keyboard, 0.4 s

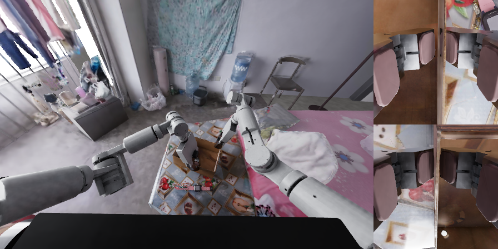R 240 800 574, -22 97 7, -41 -3 -91, 18. L 79 806 400, 33 94 -9, -39 5 -92, 18. Base. Camera 894, 0 70 71, 100 0 0

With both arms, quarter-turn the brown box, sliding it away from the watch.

R> d19 f1 s9 k2 e9 l3 x1 L> a11 r1 w22 i3 e8 j1 x1
